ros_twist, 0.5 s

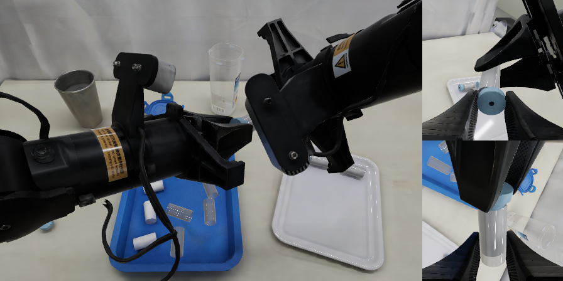R 286 -86 269, 50 36 -79, 64 46 62, 22. L 251 -39 275, 55 -79 -28, -71 -62 33, 24. Camera 19 -16 506, 68 0 -73, 1 -100 1

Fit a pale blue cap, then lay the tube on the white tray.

right_twist: {linear: {x: 0.000, y: 0.000, z: 0.000}, angular: {x: 0.00, y: 0.00, z: 0.00}}
right_gripper: {position: 0.000}
left_twist: {linear: {x: 0.006, y: -0.004, z: 0.013}, angular: {x: 0.07, y: -0.20, z: -0.06}}
left_gripper: {position: 0.000}
